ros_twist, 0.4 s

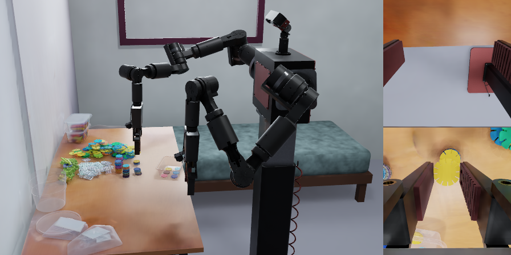R 572 -74 75, 4 0 -100, -9 -100 -1, 28. L 383 458 146, 4 -1 -100, 0 -100 1, 86. Camera 514 1776 855, -10 -93 -34, -99 11 0

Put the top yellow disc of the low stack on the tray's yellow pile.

right_twist: {linear: {x: -0.035, y: 0.027, z: 0.001}, angular: {x: -0.02, y: 0.01, z: -0.04}}
right_gripper: {position: 0.027}
left_twist: {linear: {x: 0.000, y: 0.000, z: 0.000}, angular: {x: 0.00, y: 0.00, z: 0.00}}
left_gripper: {position: 0.086}
